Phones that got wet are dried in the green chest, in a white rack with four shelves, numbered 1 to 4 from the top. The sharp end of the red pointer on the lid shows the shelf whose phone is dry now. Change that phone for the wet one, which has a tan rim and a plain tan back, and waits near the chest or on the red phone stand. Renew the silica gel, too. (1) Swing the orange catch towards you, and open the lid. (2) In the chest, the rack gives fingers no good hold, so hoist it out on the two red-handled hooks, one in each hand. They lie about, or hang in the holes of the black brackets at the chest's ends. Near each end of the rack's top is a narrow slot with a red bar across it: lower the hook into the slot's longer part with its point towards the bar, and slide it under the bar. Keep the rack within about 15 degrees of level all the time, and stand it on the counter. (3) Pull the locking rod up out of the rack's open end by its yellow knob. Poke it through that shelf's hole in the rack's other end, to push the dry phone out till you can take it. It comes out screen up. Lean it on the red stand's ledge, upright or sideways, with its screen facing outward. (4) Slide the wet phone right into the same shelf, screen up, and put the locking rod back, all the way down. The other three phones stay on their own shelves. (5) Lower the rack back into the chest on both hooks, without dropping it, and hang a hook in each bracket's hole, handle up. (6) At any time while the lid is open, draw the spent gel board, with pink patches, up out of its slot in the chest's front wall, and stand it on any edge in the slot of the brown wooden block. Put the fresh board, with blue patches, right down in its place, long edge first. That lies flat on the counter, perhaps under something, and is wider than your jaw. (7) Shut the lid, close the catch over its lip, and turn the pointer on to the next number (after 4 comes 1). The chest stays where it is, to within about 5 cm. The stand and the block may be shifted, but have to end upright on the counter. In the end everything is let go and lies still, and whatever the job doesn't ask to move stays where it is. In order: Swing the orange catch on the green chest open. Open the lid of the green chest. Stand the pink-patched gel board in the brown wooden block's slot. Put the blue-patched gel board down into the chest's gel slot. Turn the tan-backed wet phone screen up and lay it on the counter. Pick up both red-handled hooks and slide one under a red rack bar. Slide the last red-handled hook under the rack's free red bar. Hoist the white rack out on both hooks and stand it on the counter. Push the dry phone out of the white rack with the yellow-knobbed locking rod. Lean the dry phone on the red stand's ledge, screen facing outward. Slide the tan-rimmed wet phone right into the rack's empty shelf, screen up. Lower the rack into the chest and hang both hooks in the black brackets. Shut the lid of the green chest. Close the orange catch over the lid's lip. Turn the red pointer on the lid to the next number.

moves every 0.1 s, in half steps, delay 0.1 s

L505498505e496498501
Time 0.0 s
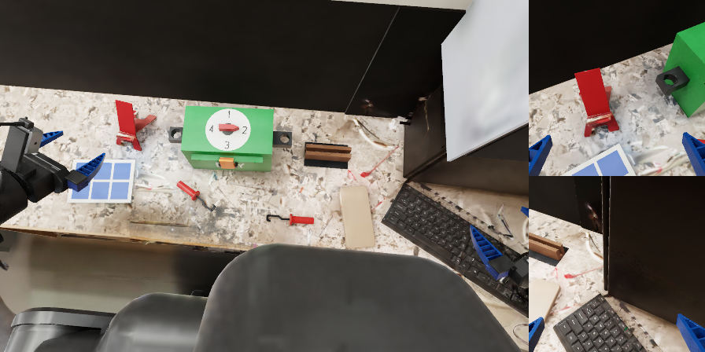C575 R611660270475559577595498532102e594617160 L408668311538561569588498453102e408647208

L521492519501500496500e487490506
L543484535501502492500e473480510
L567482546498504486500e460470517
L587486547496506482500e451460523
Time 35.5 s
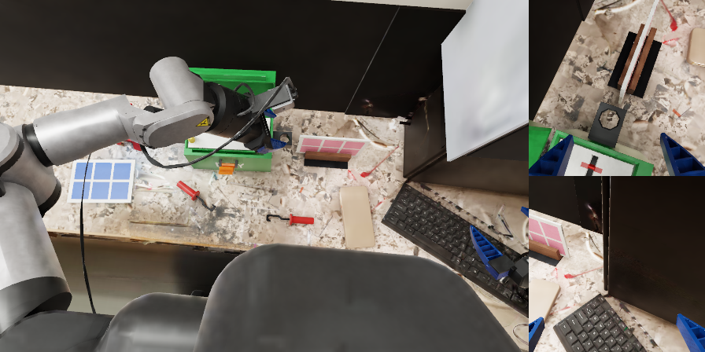C575 R611660270475559577595498532102e594617160 L510682324557581513530495405068e415611280

L472496500498492502510
L469496498498490502506
L470496500498490502500
L470496500498492500500
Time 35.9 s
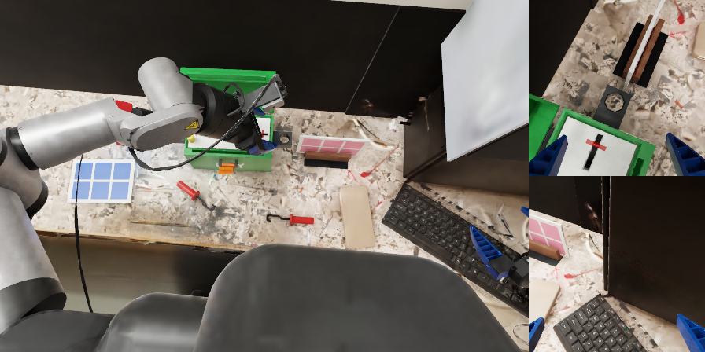C575 R611660270475559577595498532102e594617160 L504681324555582516536494407078e412609279

L468498500498492500500
L467498498498490502500
L476496499500492502500
L476498499500494502505
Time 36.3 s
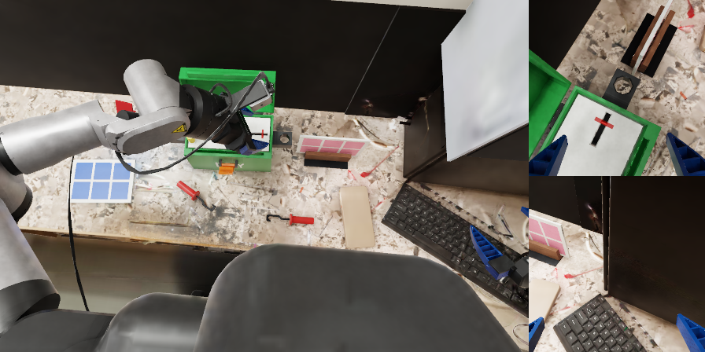C575 R611660270475559577595498532102e594617160 L498680324553583518541493409078e407607276

L472500500498492500505
L468500500498490500500
L468500500498490502500
L470500500498492502500
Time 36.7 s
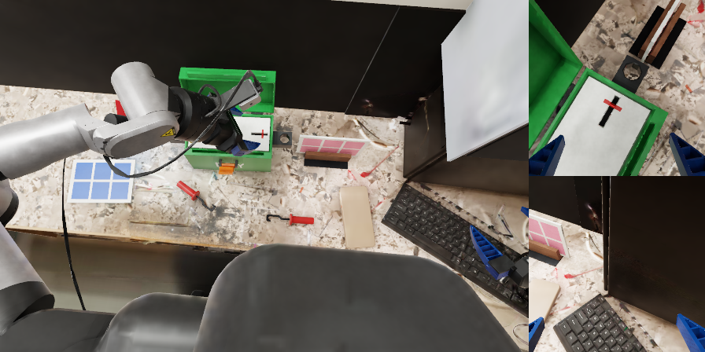C575 R611660270475559577595498532102e594617160 L493680324552583521547493412082e404606274

L470500500498492502500
L467502498498492502500
L474500499500494500500
L474502499500492500500
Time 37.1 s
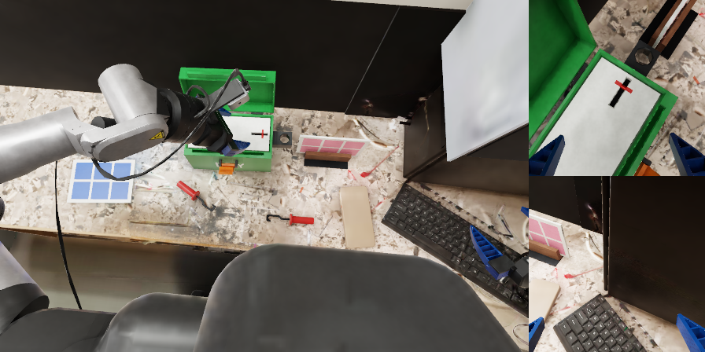C575 R611660270475559577595498532102e594617160 L487680324549584522552493415082e401604272

L472504500498490502500
L470504500498492502500
L470504500498492502500
L469506498498490502500
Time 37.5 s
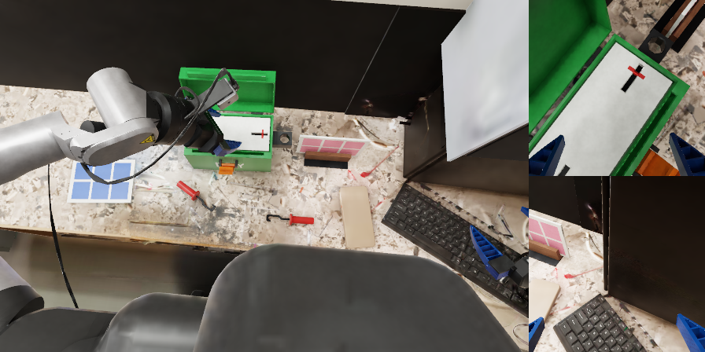C575 R611660270475559577595498532102e594617160 L481680324547585525557492418082e398602269

L469504498498492502500
L469504498498492500500
L476504499500492500500e488502485
L476506499500492502500
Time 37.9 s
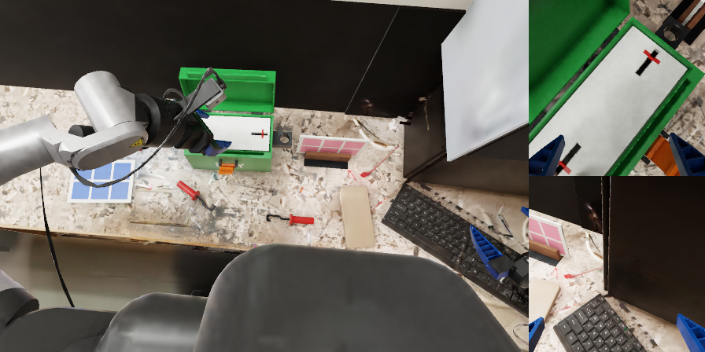C575 R611660270475559577595498532102e594617160 L476681324545585527562492422082e396601266

L471506498498492502500
L467506498498492502500
L470504500498490500500
L470504500498490500500
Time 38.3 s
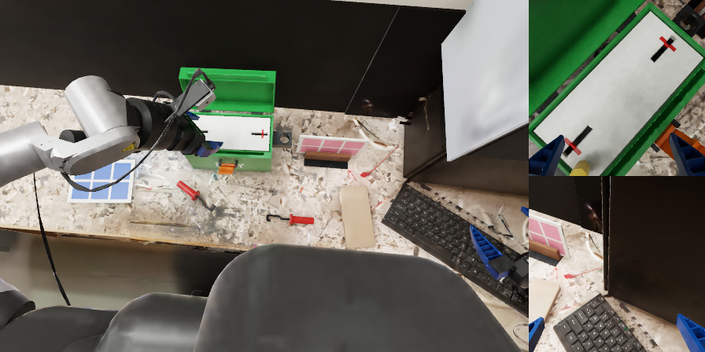C575 R611660270475559577595498532102e594617160 L470682324542586529566492426082e393601264

L468506500498492502500
L469506498498492502500
L476504499498492502500
L476506499498492502500
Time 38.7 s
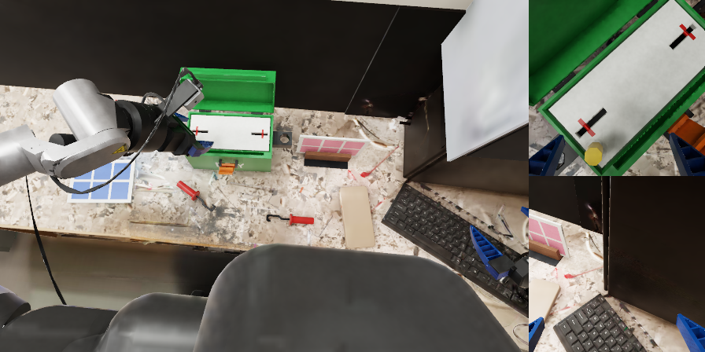C575 R611660270475559577595498532102e594617160 L464683324539587530571492430082e392599262

L471506498498492502500
L467506498498492502500
L469506498498492500500
L469508498498492500500
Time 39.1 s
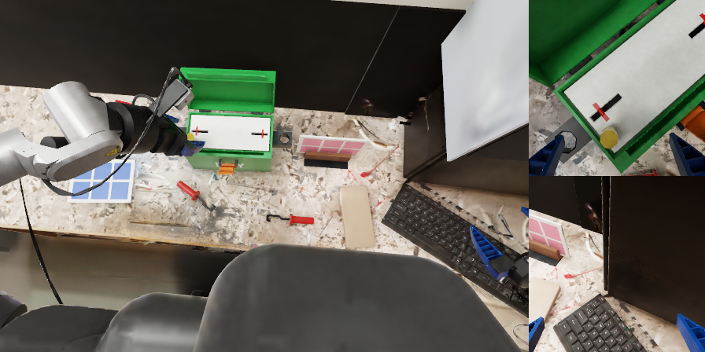C575 R611660270475559577595498532102e594617160 L459684324537588531575493434082e390598260

L467508498498490502500
L468508500498490502500
L476506499500494502500
L473508497498492502500
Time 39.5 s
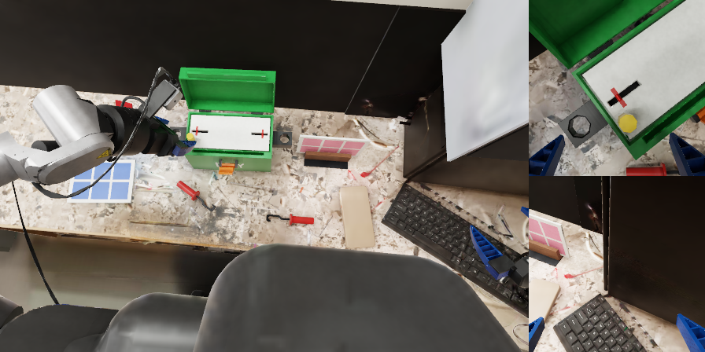C575 R611660270475559577595498532102e594617160 L453685324534588533579493439082e389596258

L471510498498492502500
L469512498498492502500
L467512498498490502500
L467512498498490502500
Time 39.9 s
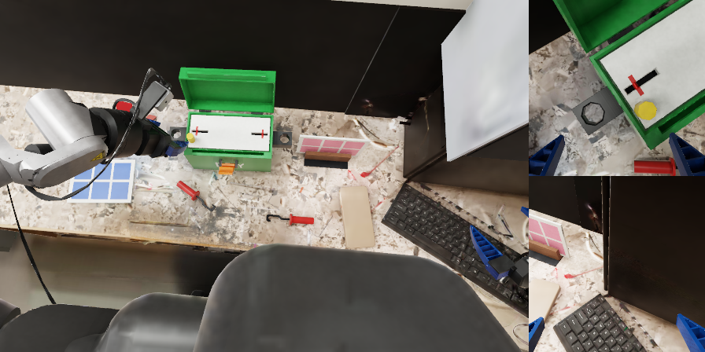C575 R611660270475559577595498532102e594617160 L448687324531589534582493443082e388596256

L467512498498492502500
L467512498498492500500
L474510499498492500500
L475512497498492502500
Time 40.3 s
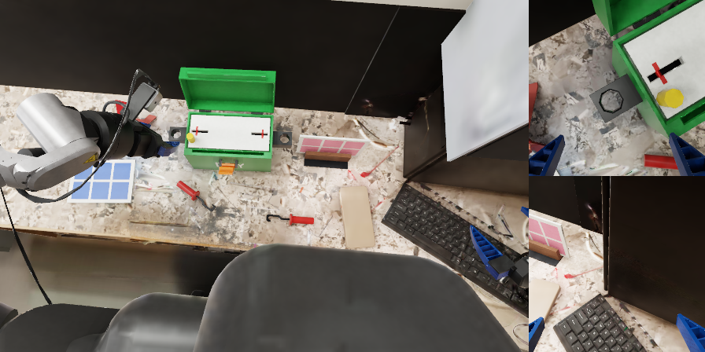C575 R611660270475559577595498532102e594617160 L442689324528589535585493448082e387595254

L473512497498492502500
L469514498498492502500
L470514500498492502500
L469516498498492502500
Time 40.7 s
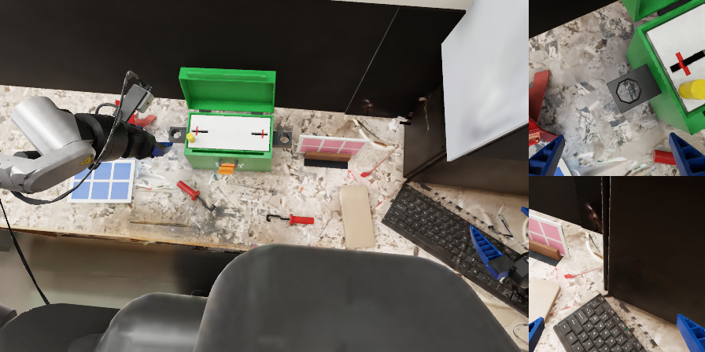C575 R611660270475559577595498532102e594617160 L438691324526590535588494453082e386595253

L469516498498492502500
L469516498498492502500
L476512499498492500500
L475512497498492502500
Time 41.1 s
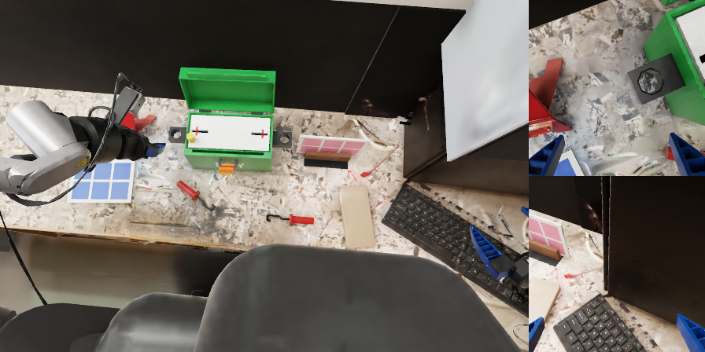C575 R611660270475559577595498532102e594617160 L432694324523591536590494458082e386595253

L473514497498492502500
L471518498498492502500
L469518498498492502500
L471518498498492500500
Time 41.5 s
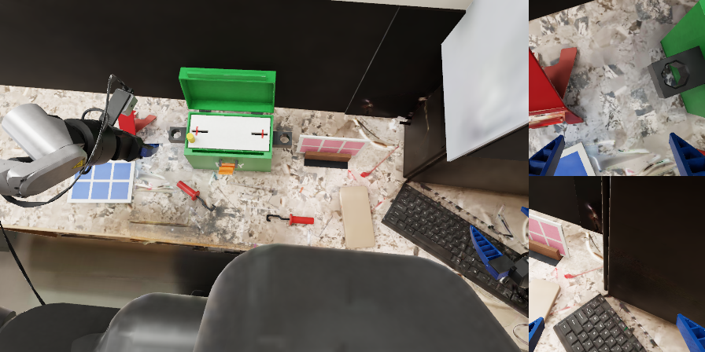C575 R611660270475559577595498532102e594617160 L427696324520591536593495463082e386595252

L473518497498492500500
L473518497498492502500
L481516496
L479516497498494500500e497514492
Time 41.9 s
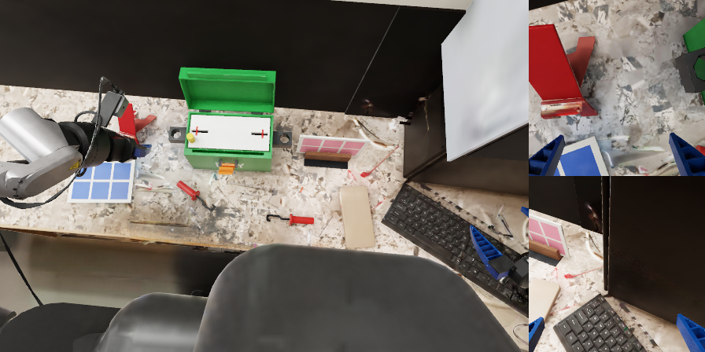C575 R611660270475559577595498532102e594617160 L422699324517592537595496468082e386596251

L477516497498492500500
L475518497498492500500
L476518499498494502500
L474518499498492502500
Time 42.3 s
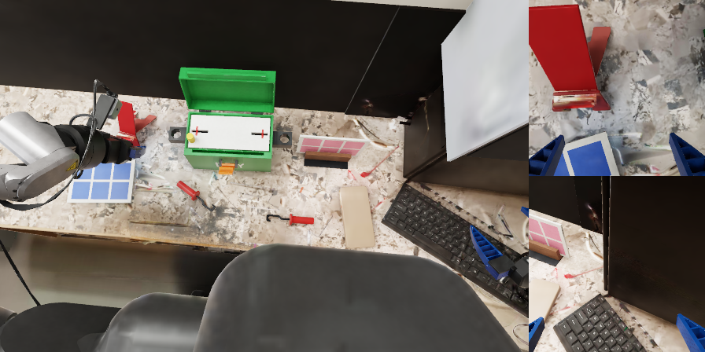C575 R611660270475559577595498532102e594617160 L417702324514592537596496472082e385598250

L475518497498492500500
L473518495498492500500
L479516497498494500500
L481516496498494502500
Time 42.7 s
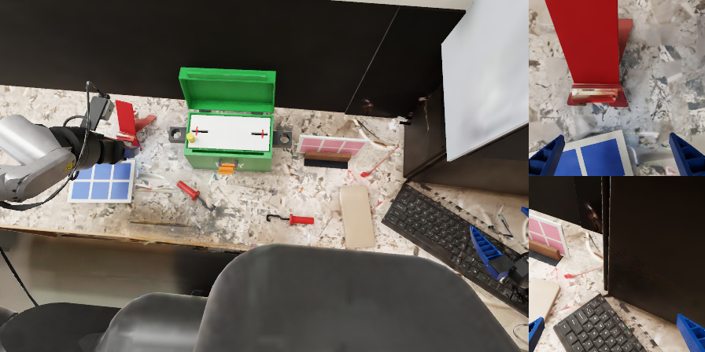C575 R611660270475559577595498532102e594617160 L412705324512592536597497478082e385600250

L479516497498492502500
L475518497498492500500
L473518497498492500500
L473518497498492502500
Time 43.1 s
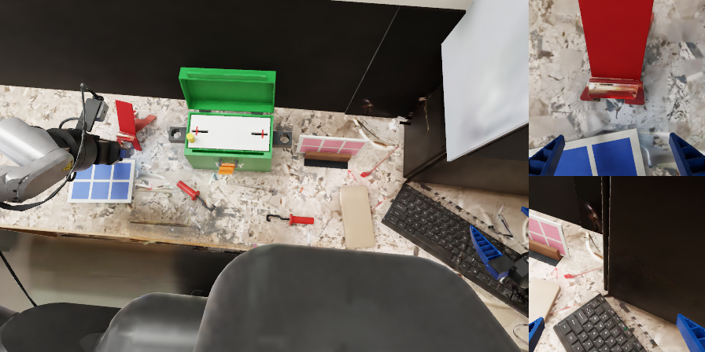C575 R611660270475559577595498532102e594617160 L408708324509593536598497483082e386601250

L475518497498492502500
L475518497498494500500
L479516497498494500500
L481514496498494500500
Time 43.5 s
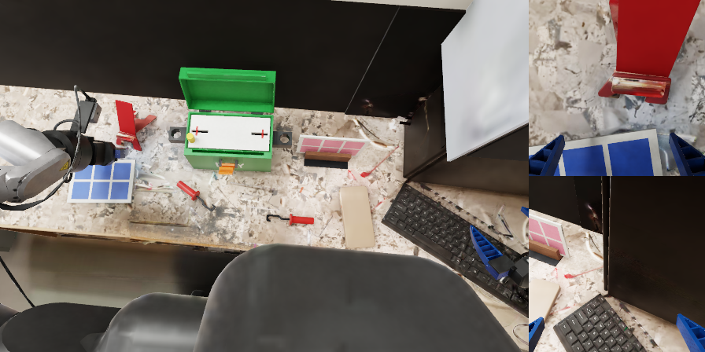C575 R611660270475559577595498532102e594617160 L403711324506593536599498488082e386603251

L483514496498494500500
L483514496
L486512498500496500500
L488512498500496502500
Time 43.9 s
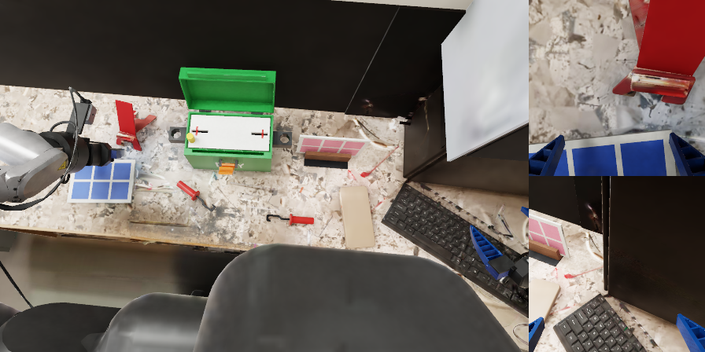C575 R611660270475559577595498532102e594617160 L399713324505593536600498491082e386604251

L487510496498496502500
L489510495498496500500
L490508497
L492508497
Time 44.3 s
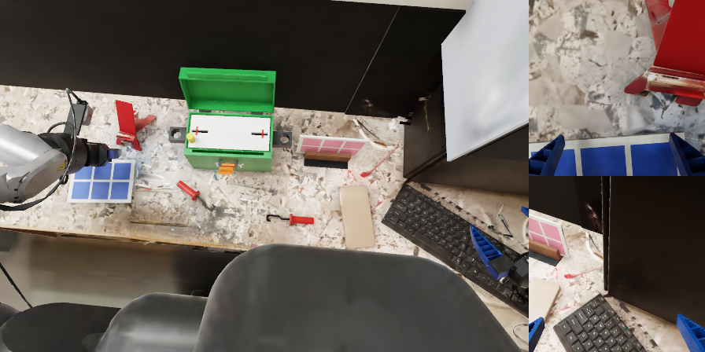C575 R611660270475559577595498532102e594617160 L397715324503593535600499494082e386605251

L494508497500496500500
L494508497
L494508497
L492508497498498500500
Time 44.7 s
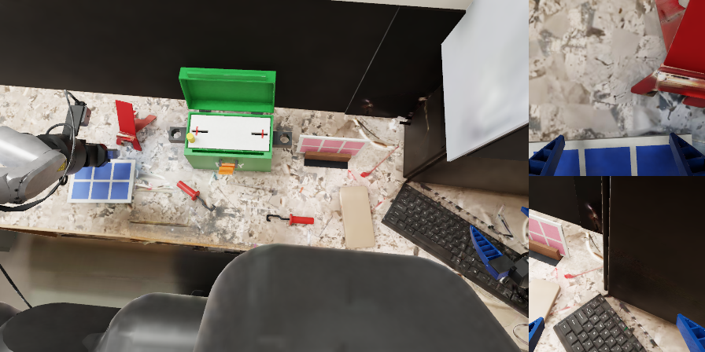C575 R611660270475559577595498532102e594617160 L395716324502593536600499495082e387606251

L492508497
L494506497498498500500
L494506499
L494506499500496500500
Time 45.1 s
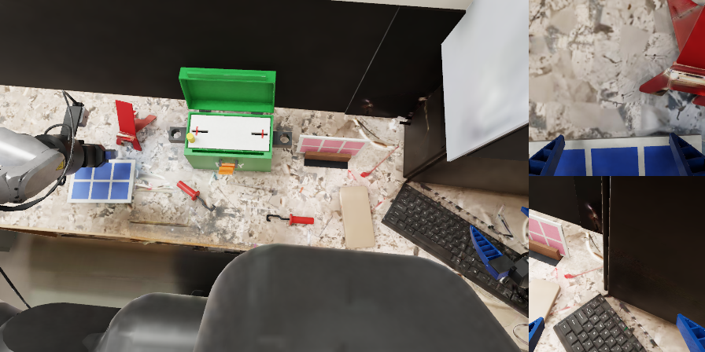C575 R611660270475559577595498532102e594617160 L393717323501594535600500497082e387607251

L494506499
L494506499
L496506497
L500504498
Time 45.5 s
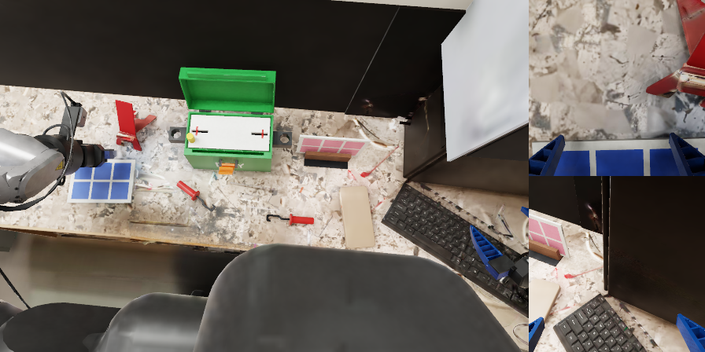C575 R611660270475559577595498532102e594617160 L392718324501594535600500498082e387607251

hold
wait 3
L500512502
L501524506498498500500
L503528508
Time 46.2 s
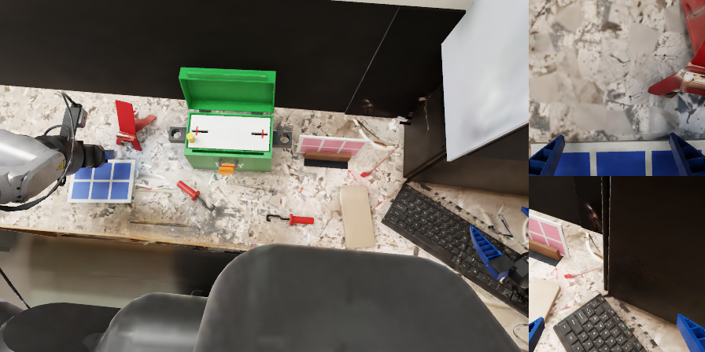C575 R611660270475559577595498532102e594617160 L392720324500594535600500499082e388609252

L505522509
L503522506
L503522504
L501514494
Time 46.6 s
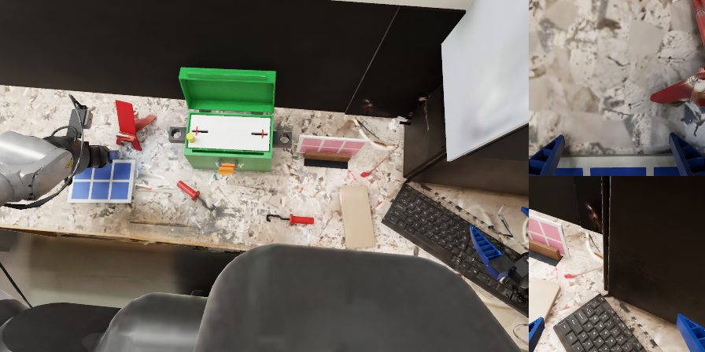C575 R611660270475559577595498532102e594617160 L392725325500594534600500499082e390613253

L500504484
L499500474
L496500470500502500500
L498500470
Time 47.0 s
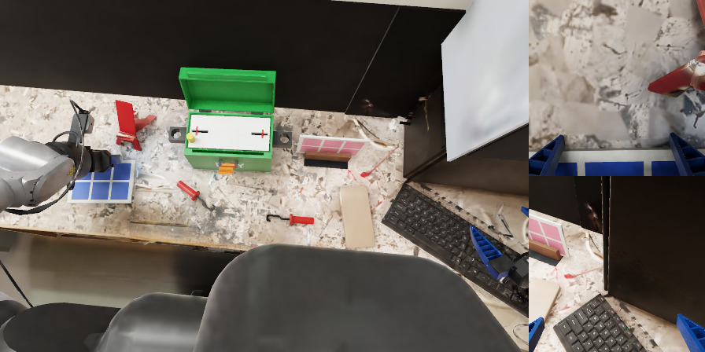C575 R611660270475559577595498532102e594617160 L393726322501594535600499499082e389613252

L496502468498504502500
L498500468
L498500470
L498500468500504500500
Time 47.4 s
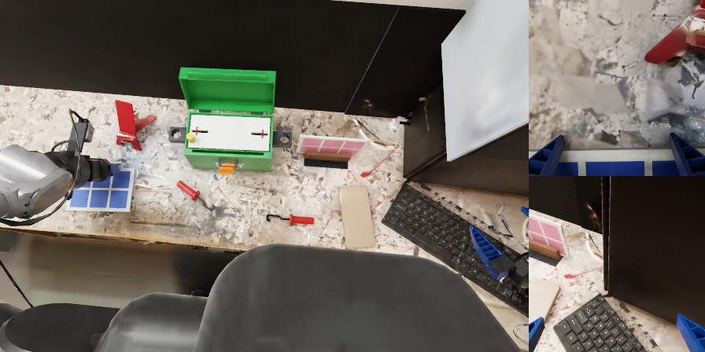C575 R611660270475559577595498532102e594617160 L393726316501594534600500497082e387611249

L498500468
L496502468
L498502470498502500500
L498500470
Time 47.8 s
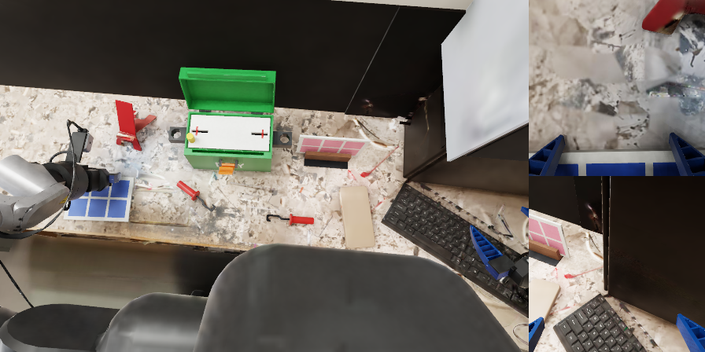C575 R611660270475559577595498532102e594617160 L393726310502594534600500495082e385609246

L496498470500504500500
L496498470
L496500470
L498500470500502500500
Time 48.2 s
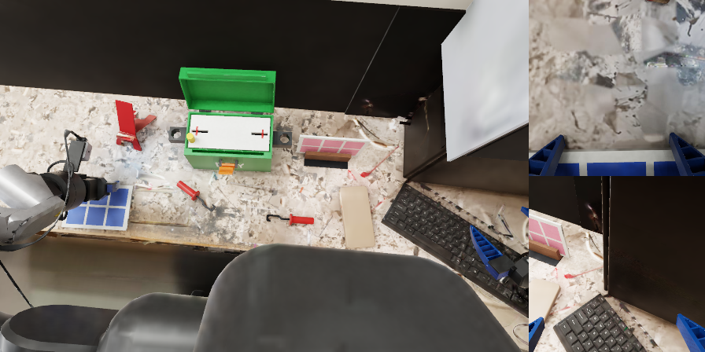C575 R611660270475559577595498532102e594617160 L393726305503594534600500494082e384606243

L498500482
L496500482
L497498480500502502500
L497500478
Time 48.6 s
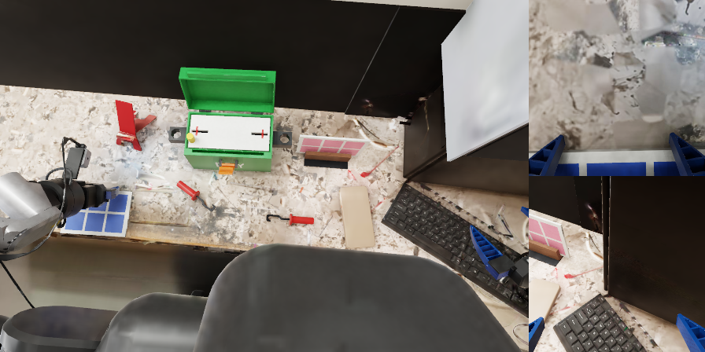C575 R611660270475559577595498532102e594617160 L393726301503594534600500493082e383605241

L497500480
L498498486
L498498486500502500500
L498498488
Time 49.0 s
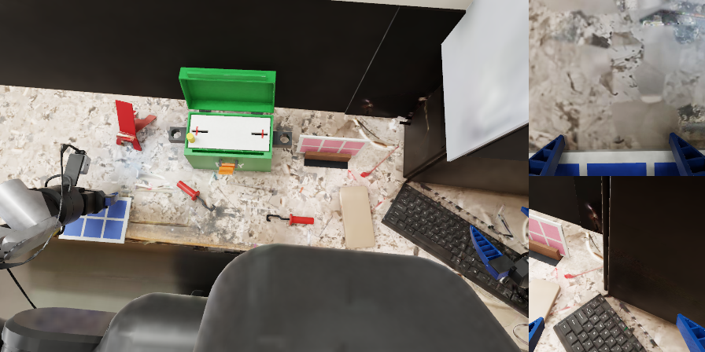C575 R611660270475559577595498532102e594617160 L393726298503594534600500492082e382605239

L496500486
L498500488500502500500
L498500488
L498498488
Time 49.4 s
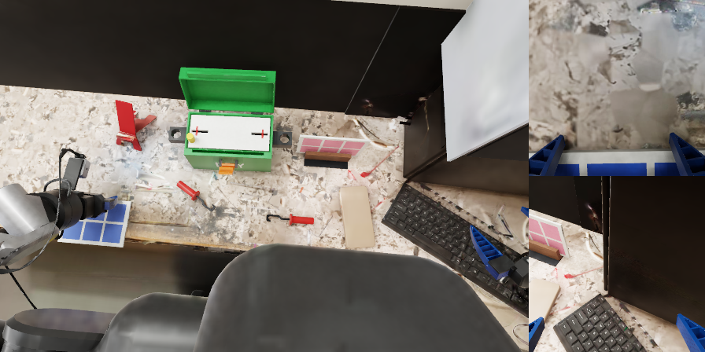C575 R611660270475559577595498532102e594617160 L393726295503594534600500491082e382604238

L498498488
L497498492
L497500496
hold
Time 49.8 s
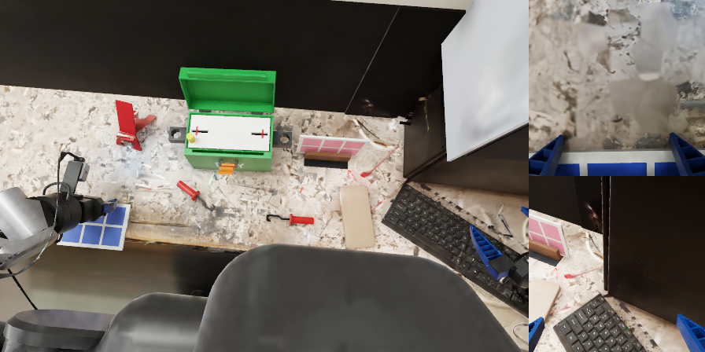C575 R611660270475559577595498532102e594617160 L392726293503594534600500491082e381603237

L499486504
L499474508
L499480508
L501492504
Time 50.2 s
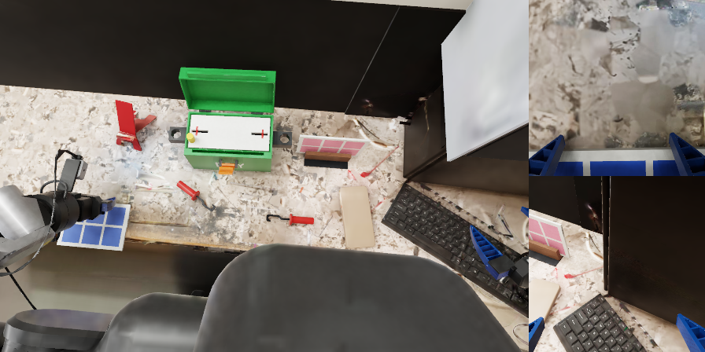C575 R611660270475559577595498532102e594617160 L392723294503594534600500491082e381601237

hold
hold
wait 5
L505466479501506496460
L513432460505510491460
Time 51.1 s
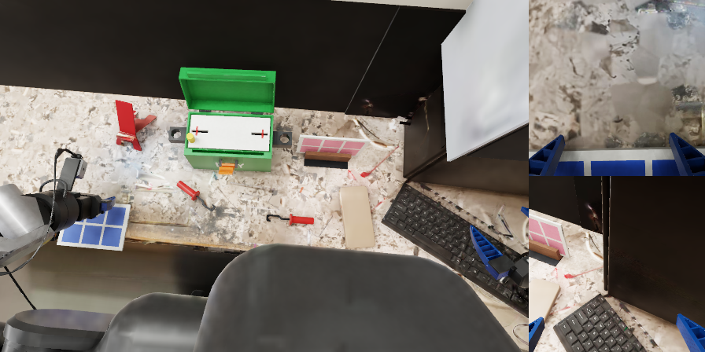C575 R611660270475559577595498532102e594617160 L393721294504594534599499490076e381599237

L510450456507512489463
L511484460506514487482
L509500462506512485493
L503500473507508489500
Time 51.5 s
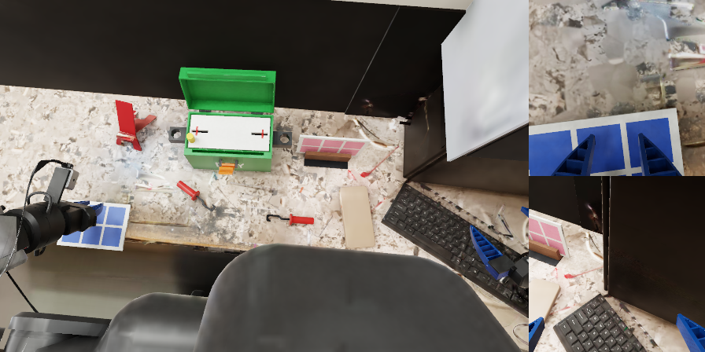C575 R611660270475559577595498532102e594617160 L396713287516591539598491481034e380590232

L503504473506500487500
L506504469508494483500
L503506463508490483500
L499506474505490489500
